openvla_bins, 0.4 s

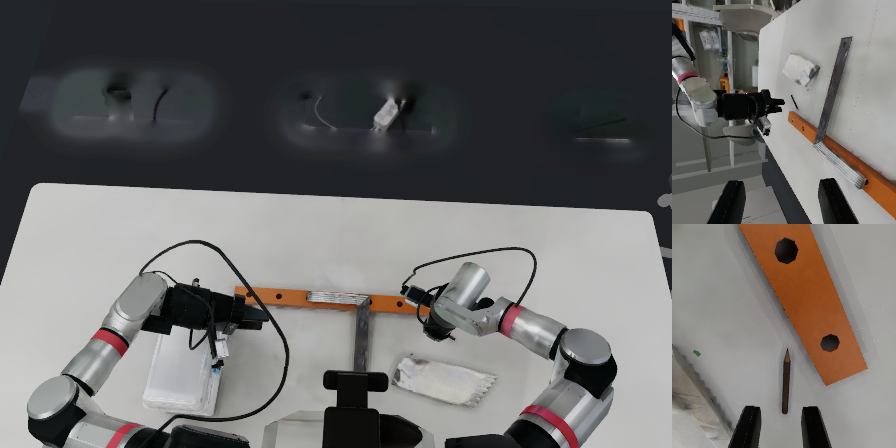R 259 244 1290, 0 41 91, 54 -77 34, 27. L -166 208 1128, 93 24 28, -36 44 82, 49. Camera 1352, -1 -42 -91

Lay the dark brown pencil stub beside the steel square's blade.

138 145 155 127 130 129 76 128 128 128 128 128 128 149
